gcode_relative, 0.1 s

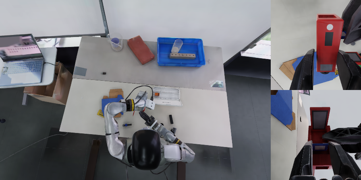R 220 9 117, 65 76 0, 10 -9 99, 21. L 251 27 133, -11 9 -99, -97 20 12, 26. Camera 43 50 1084, 32 0 -95, 3 -100 1

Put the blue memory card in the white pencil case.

T1 G91 G1 X-5.7 Y1.0 Z0.8 A0.0 B0.0 C0.0 S16.0
T2 G91 G1 X0.5 Y-0.2 Z-0.1 A0.0 B-0.2 C0.0 S0.0
